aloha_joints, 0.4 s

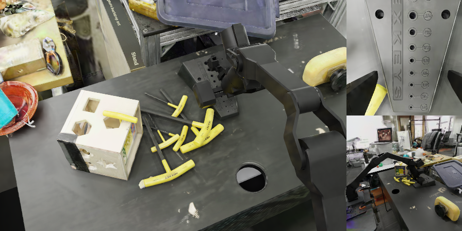R joints -11 142 117 -43 -2 -6, 555 -99 37, 37 -3 -93, -8 -100 0, 85. Camera 95 264 783, 51 -24 -83, -42 -91 0
[-0.190, 2.487, 2.037, -0.744, -0.043, -0.104, 0.99]

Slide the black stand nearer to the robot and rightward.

[-0.189, 2.506, 2.046, -0.732, -0.042, -0.100, 0.99]
